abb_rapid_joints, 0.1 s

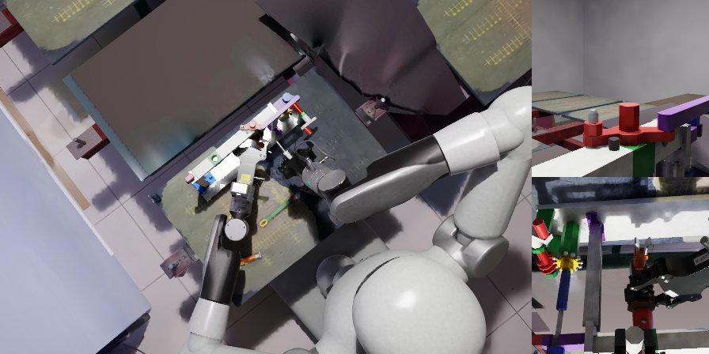R joints 142 30 -118 -118 5 -4 66, 397 -64 236, 51 2 -86, 3 100 4, 12. L joints -44 38 72 -96 -54 -10 4, 511 -40 133, 66 -75 2, -76 -66 3, 38. Camera 329 67 1302, 6 -5 -100, -63 -77 0
T_ROB_R: MoveAbsJ [141.6,30.3,-118.2,-118.4,5.4,-4.1,65.7], vmax, fine, tool0;
T_ROB_R: g_MoveTo 12.1;
T_ROB_L: MoveAbsJ [-44.1,38.5,71.9,-95.7,-54.5,-10.3,4.4], vmax, fine, tool0;
T_ROB_L: g_MoveTo 38.0;

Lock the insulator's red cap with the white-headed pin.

T_ROB_R: MoveAbsJ [137.8,25.2,-119.7,-114.9,4.5,-1.4,64.7], vmax, fine, tool0;
T_ROB_R: g_MoveTo 0.0;
T_ROB_L: g_MoveTo 27.0;
